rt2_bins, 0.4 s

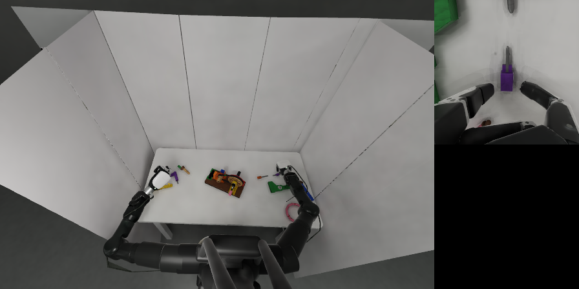R 596 -421 28, 2 -11 -99, 98 18 0, 30, tips -8 124 177, -6 176 177, -9 119 109, -35 125 113, -59 129 105. L 497 380 228, 91 24 -33, 34 -90 29, 32, tips 8 122 181, 8 177 179, 12 121 112, 39 124 115, 64 129 106. Camera -107 55 1200, 64 -1 -77, 1 -100 1

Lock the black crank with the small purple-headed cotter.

0 128 128 121 128 128 128 171 128 128 128 128 128 128 128 128 128 128 128 128 128 128 128 128 128 128 128 128 128 161 128 128 128 128 128 128 128 128 128 128 128 128 128 128 128
